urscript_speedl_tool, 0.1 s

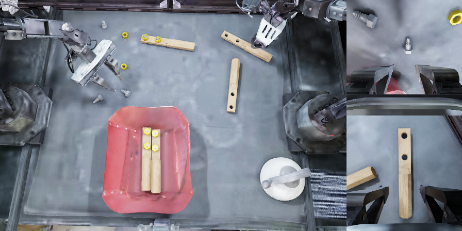R 277 756 503, -21 97 13, 54 1 84, 48. L -174 756 344, 45 85 -29, 54 0 84, 34. Camera 831, 0 95 30, 100 0 0

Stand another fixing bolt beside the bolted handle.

speedl(in_tool([0.000, 0.000, 0.000, 0.00, 0.00, 0.00]), a=5) # right
rq_move(60) # right
speedl(in_tool([-0.003, 0.004, 0.014, 0.00, -0.01, 0.02]), a=5) # left
rq_move(115) # left
